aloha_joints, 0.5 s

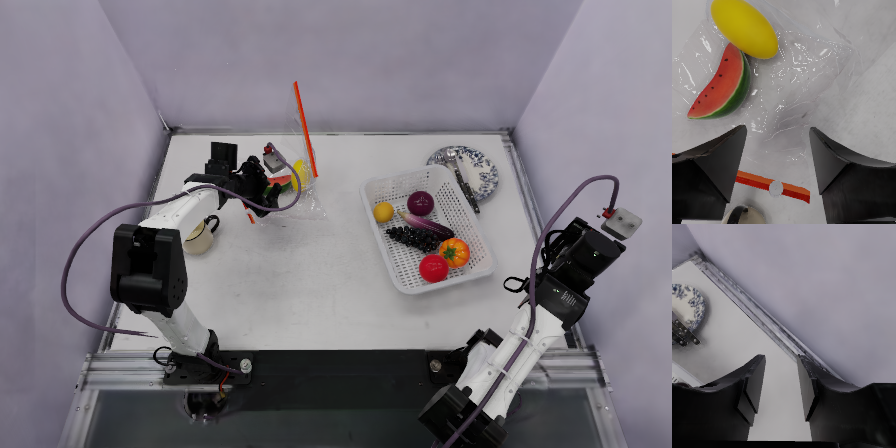R joints -45 37 42 -26 0 0, 189 -492 246, 66 -66 -35, -71 -71 0, 34. L joints -7 98 68 -20 28 35, 417 190 121, 50 -54 -68, -77 -63 -8, 71. Camera -170 2 944, 52 1 -86, 0 -100 -1
[-0.123, 1.715, 1.193, -0.351, 0.489, 0.608, 0.83, -0.790, 0.644, 0.738, -0.453, 0.004, 0.007, 0.40]

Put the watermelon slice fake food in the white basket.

[0.003, 2.094, 1.697, -0.764, 0.702, 1.132, 0.84, -0.790, 0.644, 0.738, -0.453, 0.004, 0.007, 0.41]
